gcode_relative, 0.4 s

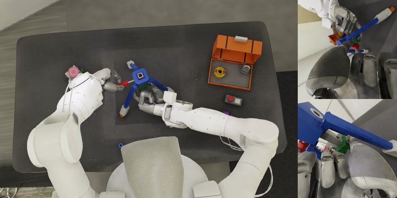R 496 16 122, 96 27 -2, 27 -96 5, 37, tips -50 -75 197, -47 -119 196, -23 -77 97, -4 -81 91, 15 -88 82. L 476 94 205, -21 -62 -75, 80 33 -50, 14, tips -41 86 194, -40 109 194, -21 75 100, -1 76 94, 18 83 84. Camera 75 26 1538, 24 -2 -97, -10 -100 0

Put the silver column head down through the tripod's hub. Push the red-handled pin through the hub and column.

T1 G91 G1 X-0.5 Y0.8 Z-0.2 A0.0 B0.0 C0.0 S23.1
T2 G91 G1 X2.6 Y-8.8 Z0.6 A0.0 B0.0 C0.0 S0.0
